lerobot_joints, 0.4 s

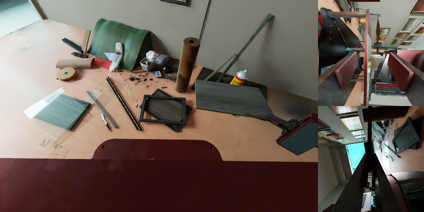R joints 128 10 -9 127 49 45 -81, 350 -450 458, 68 72 -10, -17 3 -98, 5. L joints -82 -9 10 111 156 -68 -62, 84 365 358, 37 -93 -1, 1 -1 100, 51. Torso joints 15. Base. Camera 95 0 908, 56 -1 -83, 1 -100 1
{"right_j1.pos": 128.1, "right_j2.pos": 10.1, "right_j3.pos": -8.9, "right_j4.pos": 127.4, "right_j5.pos": 48.9, "right_j6.pos": 44.6, "right_j7.pos": -80.9, "right_grip.pos": 5, "left_j1.pos": -82.3, "left_j2.pos": -9.2, "left_j3.pos": 10.1, "left_j4.pos": 111.2, "left_j5.pos": 155.8, "left_j6.pos": -68.0, "left_j7.pos": -61.9, "left_grip.pos": 56, "t1.pos": 15.0, "forward.pos": 0.0, "left.pos": 0.0, "turn_left.pos": 0.0}

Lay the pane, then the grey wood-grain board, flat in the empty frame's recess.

{"right_j1.pos": 128.1, "right_j2.pos": 10.1, "right_j3.pos": -8.9, "right_j4.pos": 127.4, "right_j5.pos": 48.9, "right_j6.pos": 44.6, "right_j7.pos": -80.9, "right_grip.pos": 0, "left_j1.pos": -85.3, "left_j2.pos": -9.0, "left_j3.pos": 9.3, "left_j4.pos": 111.2, "left_j5.pos": 157.5, "left_j6.pos": -66.5, "left_j7.pos": -66.4, "left_grip.pos": 54, "t1.pos": 15.0, "forward.pos": 0.0, "left.pos": 0.0, "turn_left.pos": 0.0}
